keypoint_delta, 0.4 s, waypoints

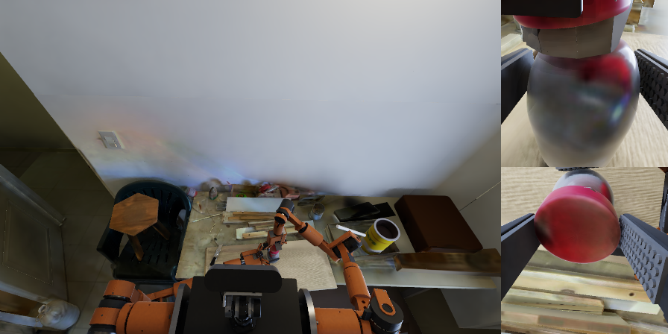R 135 1164 451, 0 100 0, -96 0 -26, 55. L 147 1216 447, 90 27 34, 35 0 -94, 64. Camera 1319, 1 75 66, 100 -1 0

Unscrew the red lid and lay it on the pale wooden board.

R537445500460501489539501511 L500500501484500539514500459
